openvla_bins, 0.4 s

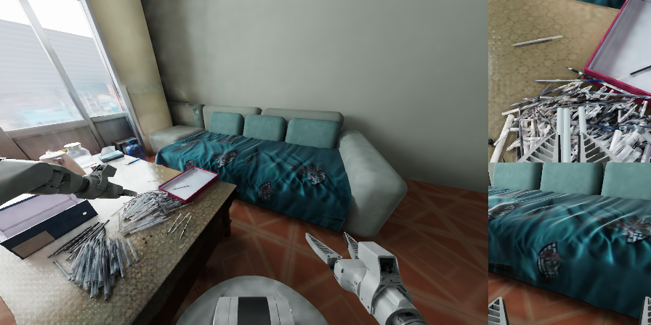R 283 254 482, 0 -13 99, 100 -1 0, 119. L -567 163 716, 1 35 94, 100 0 -1, 16. Base. Camera 593, -1 -87 -49

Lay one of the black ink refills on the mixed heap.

128 128 128 128 128 128 253 130 133 120 125 129 128 34 128 128 128
